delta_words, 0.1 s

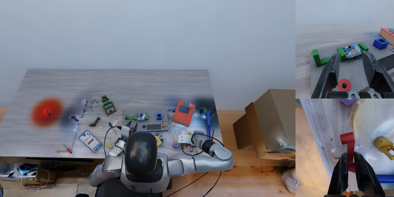R 241 996 246, -1 100 0, 15 0 99, 10. L -107 971 378, 41 9 91, 91 -5 -41, 34. Camera 1049, -2 87 50, 100 2 0

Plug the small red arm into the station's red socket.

R left 46 up 43 away 27 tipaway 1 cw 11 tipleft 18 close 10 L right 36 up 15 near 11 tipaway 7 cw 18 tipright 3 open 1
